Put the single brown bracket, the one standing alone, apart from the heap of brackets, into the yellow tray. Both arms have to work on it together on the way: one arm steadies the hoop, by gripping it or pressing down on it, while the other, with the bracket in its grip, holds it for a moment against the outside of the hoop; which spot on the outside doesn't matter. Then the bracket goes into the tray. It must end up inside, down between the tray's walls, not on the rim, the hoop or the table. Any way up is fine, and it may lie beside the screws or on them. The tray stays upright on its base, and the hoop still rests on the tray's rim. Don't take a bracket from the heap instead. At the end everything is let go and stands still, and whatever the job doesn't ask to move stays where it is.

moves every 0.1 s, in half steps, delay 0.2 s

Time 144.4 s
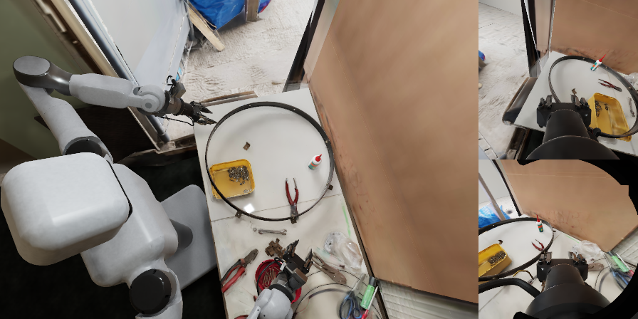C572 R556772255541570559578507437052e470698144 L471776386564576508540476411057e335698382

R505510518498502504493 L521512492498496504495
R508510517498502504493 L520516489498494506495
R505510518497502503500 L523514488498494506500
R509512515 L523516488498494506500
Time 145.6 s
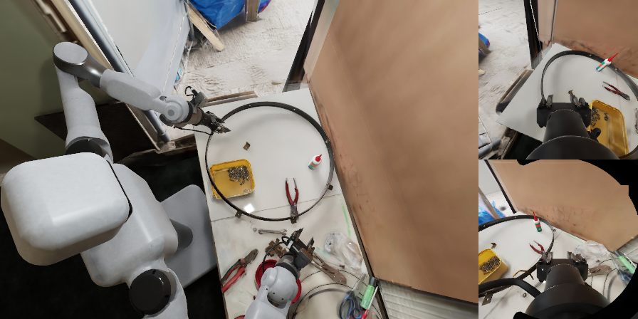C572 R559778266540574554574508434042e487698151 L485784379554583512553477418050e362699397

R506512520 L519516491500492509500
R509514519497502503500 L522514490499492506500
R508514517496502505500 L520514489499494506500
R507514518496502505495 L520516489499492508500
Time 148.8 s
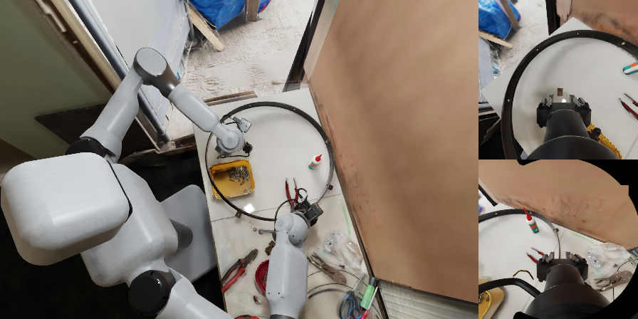C572 R568791291537586536564505423035e521693185 L505802364519595524583497444047e423702395

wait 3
R503508503 L501510503
R508516508 L504518506
R507516505 L502520505
R507516503 L501518503
R507516503 L501518503
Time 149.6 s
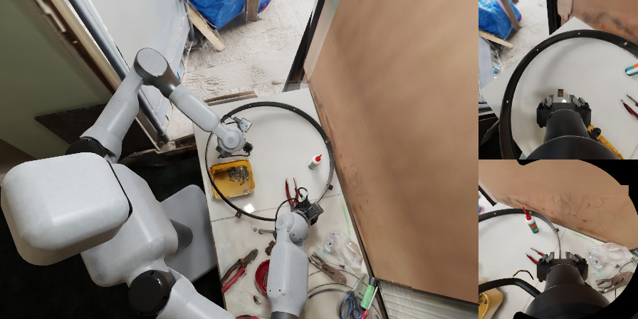C572 R569793292537586536563505423035e522694187 L505804366519595524583498444047e423702394

R505516504 L503516503
R506516502 L501516503
R504516502 L502514501
R502512501e506492511 L500512500
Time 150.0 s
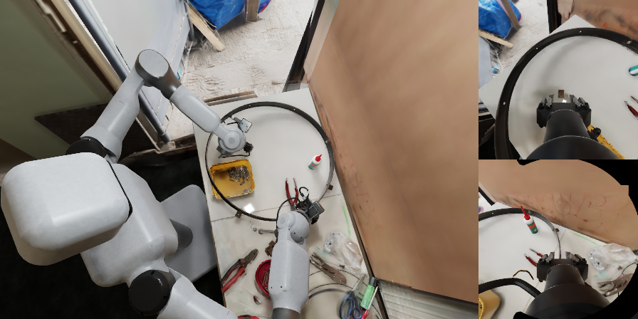C572 R570796293537586536563505423035e523695189 L505807366519595524583498445047e423703394

R502510501e506490511 L502510501
R506506502 L502510501
R506506502 L502510501
R505508504 L500510500
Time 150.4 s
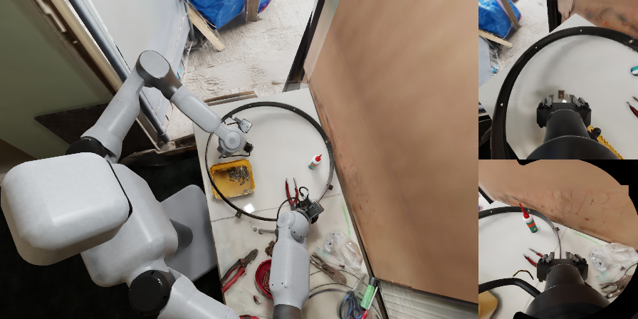C572 R571798293537586536563505423035e524694191 L506809367519595524583498445047e423704394

R504510502 L500512500
R502510501 L502512501
R502510501 L502510501
R502510501 L502510501
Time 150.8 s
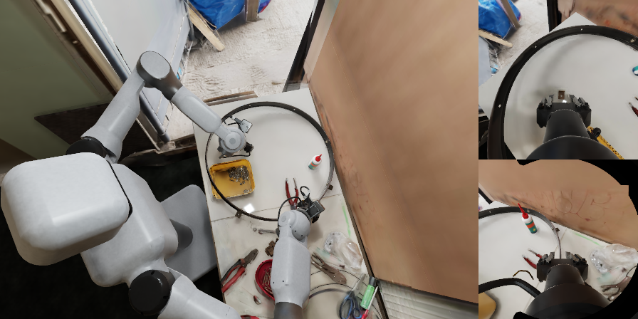C572 R572799294537586536563505423035e525694192 L506810368519595524583498445047e423705394

R504510502 L500512500
R504510502 L500512500
R502510501 L502512501e509498495
R501508498 L503508499e508496497
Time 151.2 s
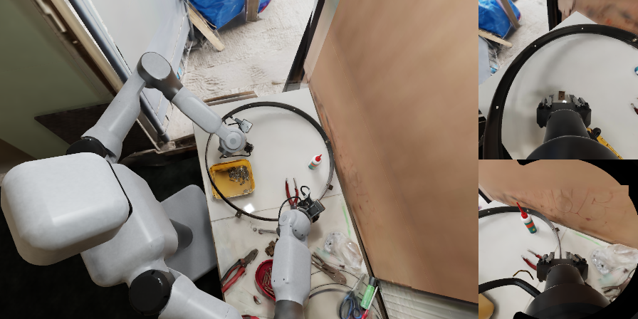C572 R572801295537586536563505423035e525695193 L506812368519595524583498445047e424706394

R498506499499500502465 L502502501501502503460
R498504499499500502465 L503500499502502501460
R498502499500498500478 L500500500500500500466
R501502498500498500494 L498500499500500500479
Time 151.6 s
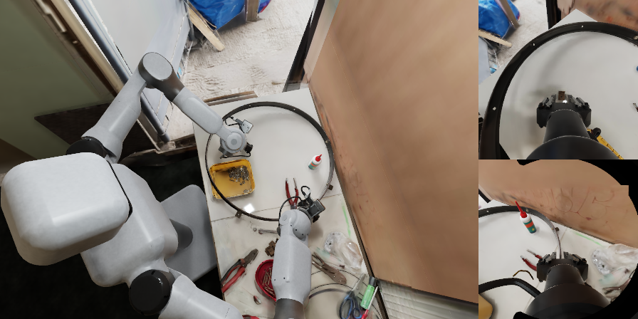C572 R573802295537586536563506423015e525695194 L506813368519595524583498444028e425705393

R501502498500500500494 L500500500500500500479
R499500497498500499494 L500500500500500500479
hold
hold
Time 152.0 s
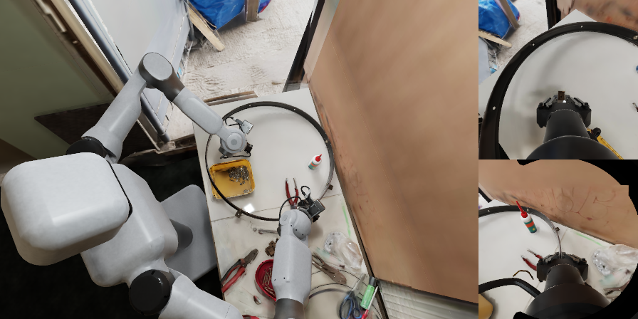C572 R573802295536586536564506423007e525695194 L506813368519595524583498444022e425705393

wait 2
L493468495499508502490
L488438488498514506490
L473414477495524507490
L454408469493532506490
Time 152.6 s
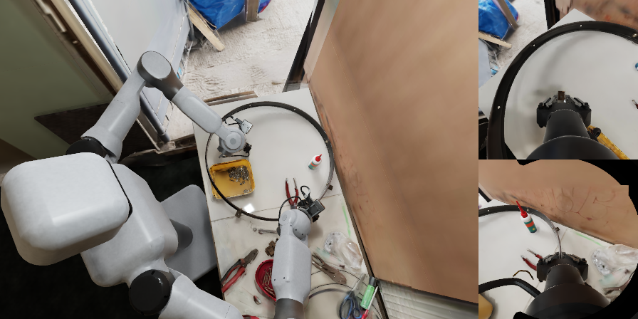C572 R573802295536586536564505423007e525695194 L505810367517596523581500441022e423703394

L433420464492534508490
L424434460494536508490e428472519
L420440459494536508490e428476515
L419440456492536509490
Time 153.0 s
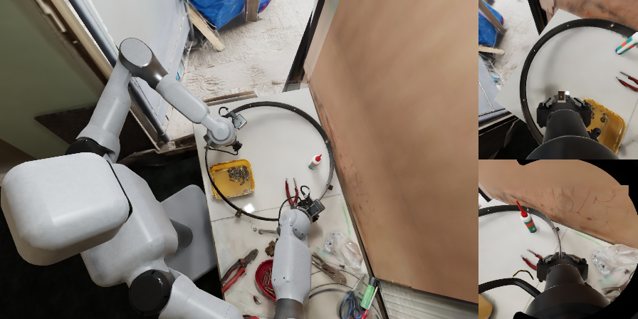C572 R573802295537586536564505423007e525695194 L493794361515598515565502424022e412694398

L429448463495530507490
L441460470496526505490
L441468470495524507490
L466480483498514504490e477466497
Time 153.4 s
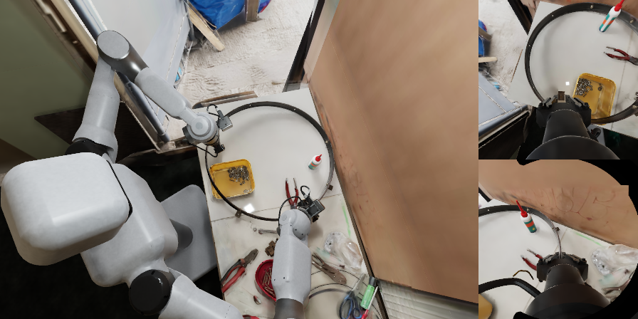C572 R573802295537586536564505423007e525695194 L477784353511599507545502411022e399689400

L465488480499514502490e478462495
L443490475498518506490
L431490468495522507490
L459494480497514503490
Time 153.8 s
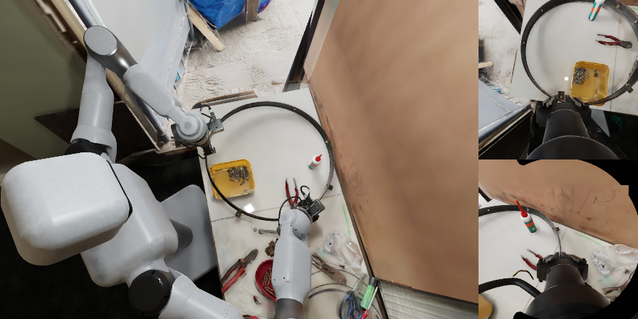C572 R573802295537586536564505423007e525695194 L468780349508600504533501406022e393684400

L462512481496514505490e487476494
L458526477495520507490e492476494
L455528483497518507490
L469520486498512506490
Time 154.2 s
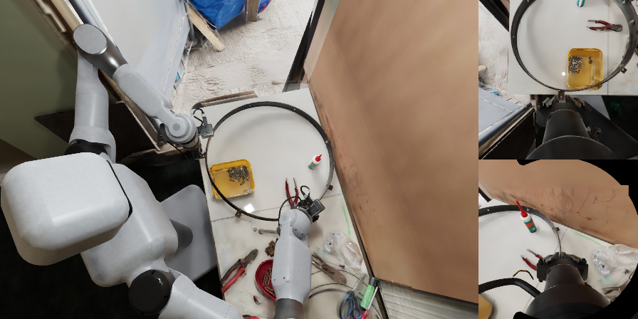C572 R573802295537586536564505423007e525695194 L458781344505600500521499402022e387682399

L488522493499506502490
L500526496499504502490e520486498
L502526494e526478496
L505518504499502502490
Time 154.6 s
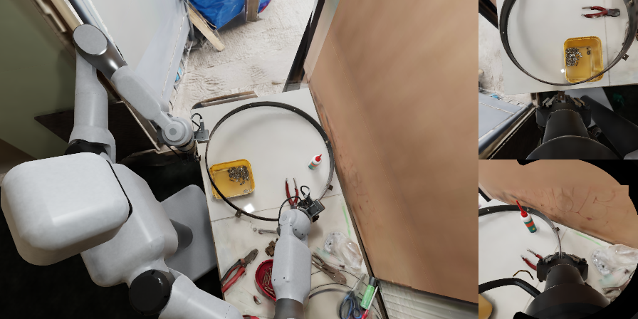C572 R573802295537586536564505423007e525695194 L454785342503600499513499401022e386682399

L504514502
L502514501e517482496
L503514499500502500490e520476494
L503510503
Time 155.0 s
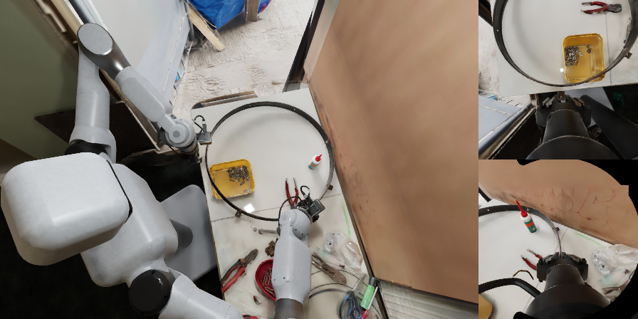C572 R573802295537586536564505423007e525695194 L455789342502600498512498401022e390680399

L504510502
L504510500
L501508498e518476493
L499504497e515476491
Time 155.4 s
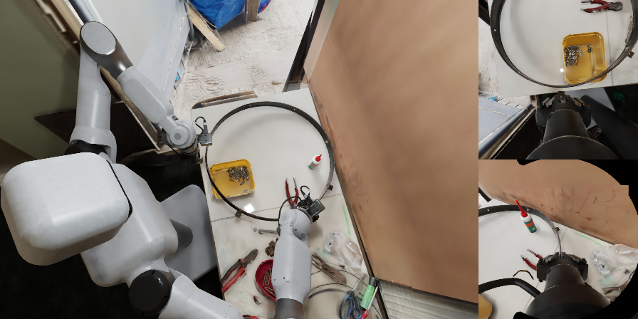C572 R573802295537586536564505423007e525695194 L455791342502600499511499401022e393677398

L500500504
hold
hold
hold
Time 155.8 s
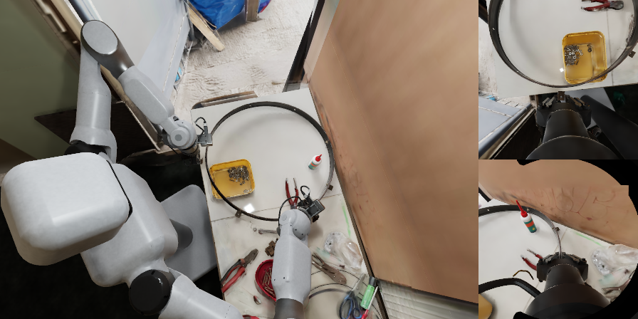C572 R573802295537586536564505423007e525695194 L455792342502600498511498401022e395675397

L508500501
L513502501
L513502501
L512502498e524474491
L510500498e525468487
L507500505
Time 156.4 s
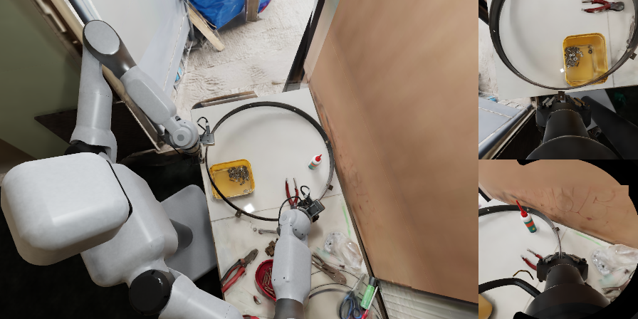C572 R573802295537586536564505423007e525695194 L457792342502600498511498401022e397674397

L506502502
L506502501
L506500501e518476488
L506500501e519470486
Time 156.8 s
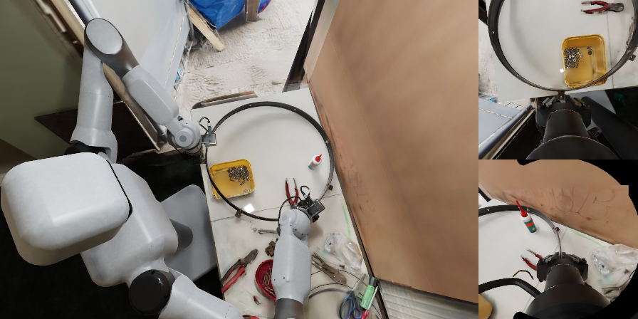C572 R573802295537586536564505423007e525695194 L459792343502600499511498401022e400670395

L505498504
L505498504
L504500502
hold
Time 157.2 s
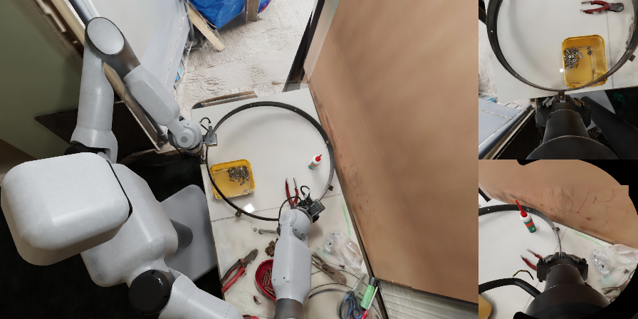C572 R573802295537586536564505423007e525695194 L459792342502600498511498401022e402666394

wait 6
L486482498
L469466497499502497490
L489440486501502492490
L520424478501502487490e474442474
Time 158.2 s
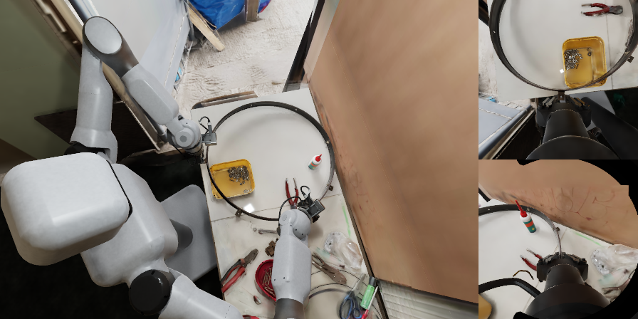C572 R573802295537586536564505423007e525695194 L458790343503600498511498401022e400665393

L551448472501502487490e524442469
L558482471502502490490
L558496466501502494490
L557500464501502494490
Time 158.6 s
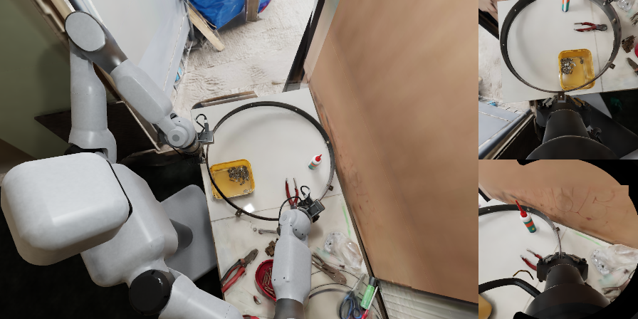C572 R573802295537586536564505423007e525695194 L464779338511599499511498401022e398657389

L562500464501502494490
L558502462500500496490
L559510465501500494490
L556520466501502494490
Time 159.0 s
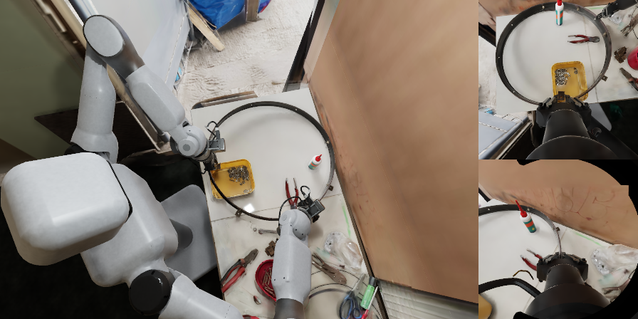C572 R573802295537586536564505423007e525695194 L477779332516599500511498401022e412655386

L553524468500502496490e558540497
L540542478e551558507
L526562485499500497490
L516570489
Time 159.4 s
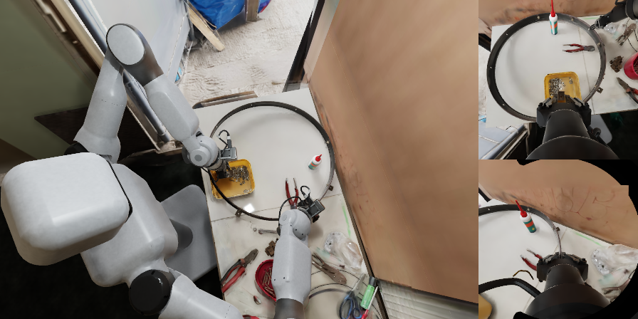C572 R573802295537586536564505423007e525695194 L490783326521598500510498401022e425659383

L505572493
L503568499e523566512
L496558500499500502490e513566516
L494546498
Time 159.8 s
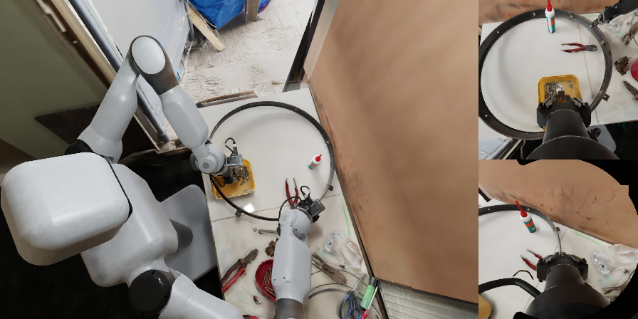C572 R573802295537586536564505423007e525695194 L495795324523597500510498401022e434670383

L496528498
L496526500
L496524498
L494524499e502530505
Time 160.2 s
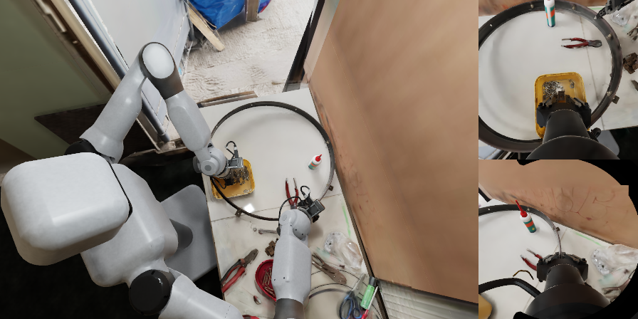C572 R573802295537586536564505423007e525695194 L495803324524597500510498401022e436678385

L494520499e499528508
L494516499
L496512500
L497512501
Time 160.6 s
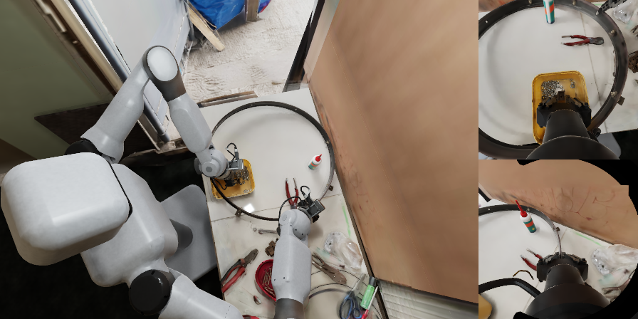C572 R573802295537586536564505423007e525695194 L495807324523597500510497401022e437683385

L496514498
L494514498
L492510499
L494506499
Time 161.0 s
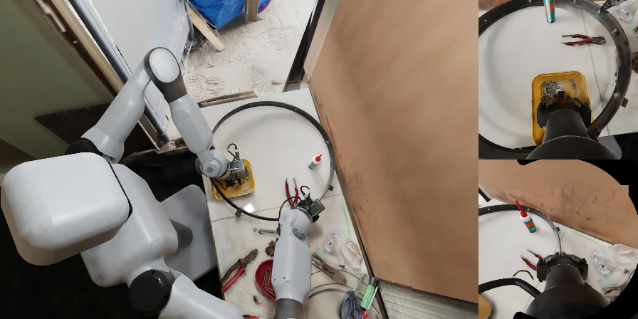C572 R573802295537586536564505423007e525695194 L496809324524597500510498401022e438684385

L494504499e496510505
L494504499e496510505
L494502499
L496502500
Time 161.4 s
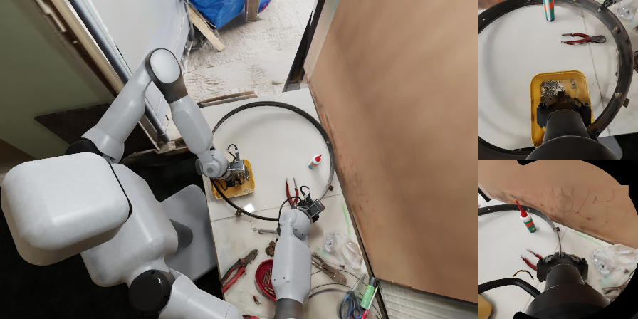C572 R573802295537586536564505423007e525695194 L496810324523597500510497401022e438685385

L496500500
L496500500
hold
hold
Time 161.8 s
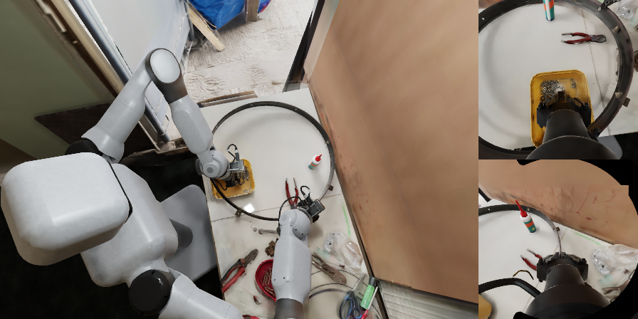C572 R573802295537586536564505423007e525695194 L496810324523597500510498401022e438686385

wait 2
R502500501500500500528 L500500500501500498515
R500500500500500500528 L500500500501500498515
R502500501500500500522 L500502500500500500513
R503500499500500500507 L500502500500500500505
L500500500
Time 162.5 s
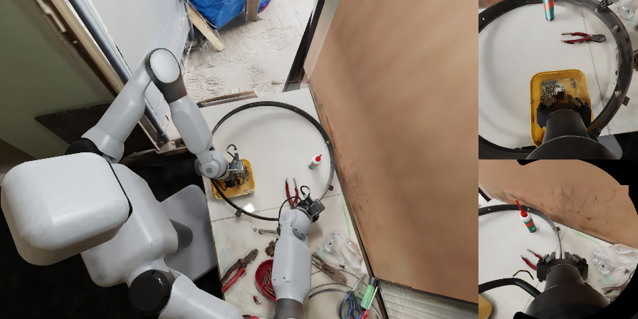C572 R573802295536586536564505423030e525695194 L495810324523597500510498401033e438686385

hold
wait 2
R498490499 L500488500
R495480496 L497476501
R495472496 L497468501
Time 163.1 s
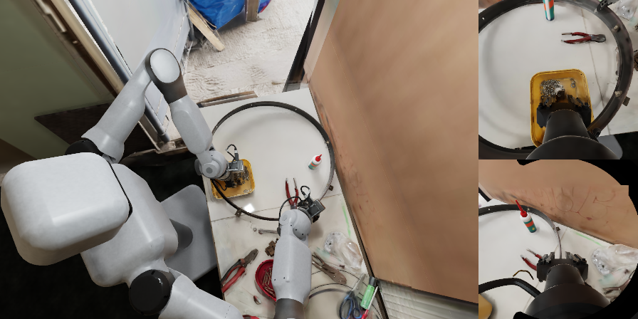C572 R572802295536586536564505423033e525695194 L495810324523597500510498401036e437686386

R496472498 L498470499
R496472498 L498470499
R496470498 L498470499
R496470498 L498468499e483496510
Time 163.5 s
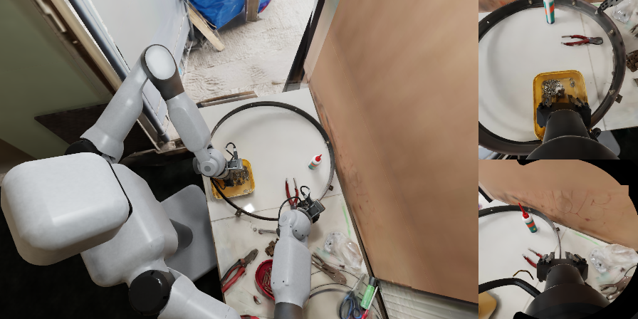C572 R571798294536586535564505423033e524693191 L494805324523597500510498401036e435683386

R496472498 L498470499e482502512
R497472497 L499472497
R496470498 L496472498
R496470498 L498468499
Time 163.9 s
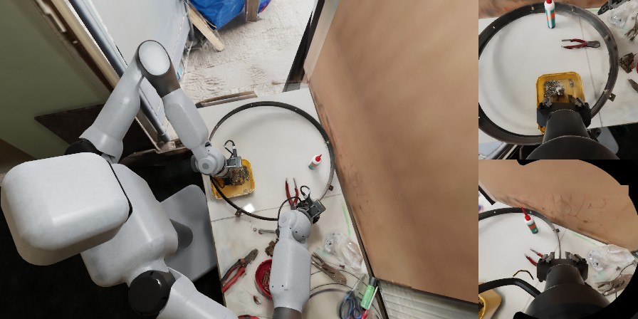C572 R570793293536586535564505423033e523692189 L493799324523597500510498401036e432681388

R496472498e494480493 L498470499
R496472498e493478495 L498470499e483500508
R494472498 L497468501e482504512
R493474495 L497470497
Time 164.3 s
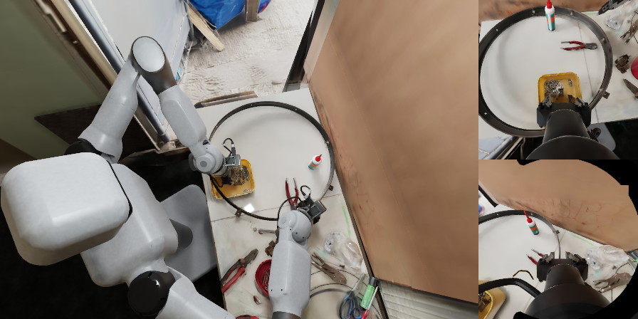C572 R569788292536586536564505423033e522690187 L493794324523597500510498401036e430678388

R496476494 L497472497
R498484499 L501482498
R501492503 L502492501
R502496501
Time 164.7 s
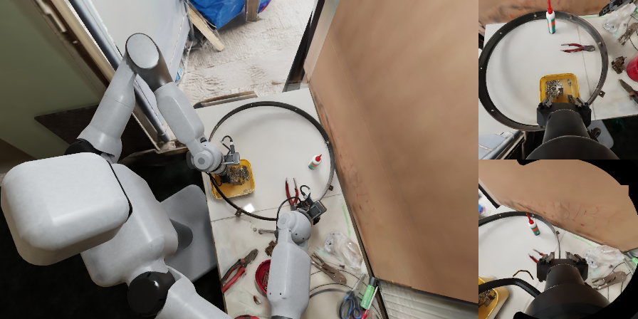C572 R568784291536586535564505423033e521688185 L492788324523597500510497401036e427678390

R502496501
R502496501
R502496501
R502496501
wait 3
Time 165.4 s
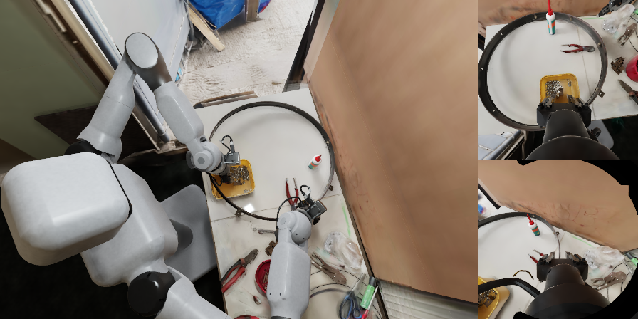C572 R568783291536586536564505423033e520687185 L492788324523597500510498401036e427677390

hold
hold
hold
hold
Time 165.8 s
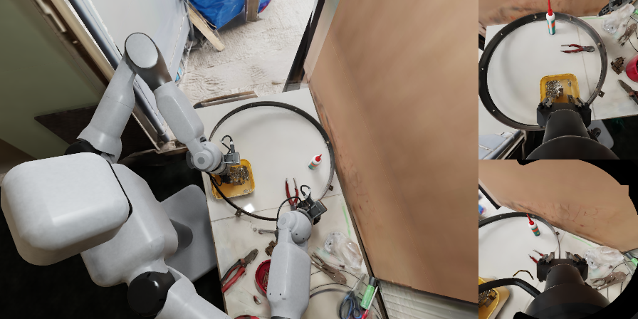C572 R568783291536586536564505423033e520687185 L492788324523597500510498401036e427677390

hold
hold
hold
hold
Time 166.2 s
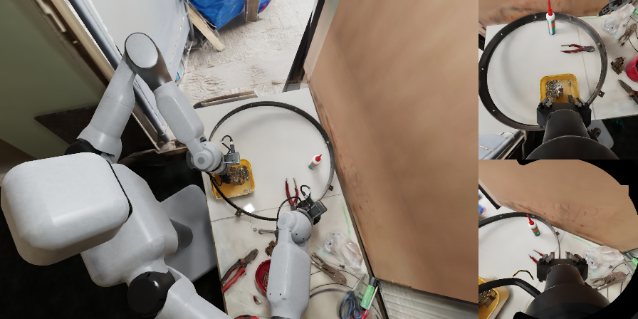C572 R568783291536586536564505423033e520687185 L492788324523597500510498401036e427677390

hold
hold
hold
hold
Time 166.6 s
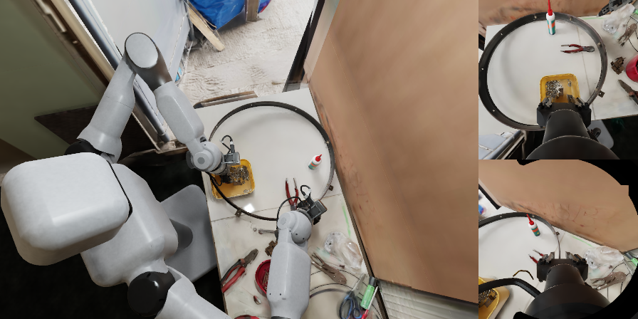C572 R568783291536586536564505423033e520687185 L492788324523597500510498401036e427677390

done
